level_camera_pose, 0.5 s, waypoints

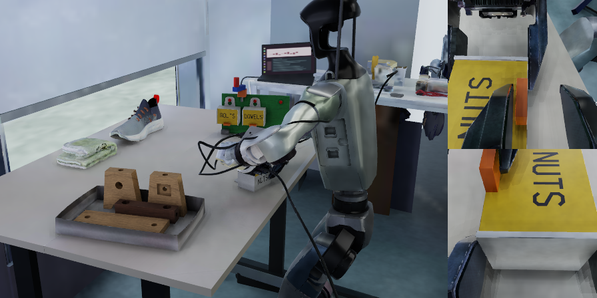R 102 526 1301, -52 49 -70, -80 1 60, 56. L 106 491 1253, 54 48 69, 79 -1 -62, 24. Camera 549, 0 33 94, 100 0 0
R526632575448549430420501560056 L526623563554548569579499438024

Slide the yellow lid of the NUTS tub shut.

R526632575448549430420501560016 L524621565555548568578499438024
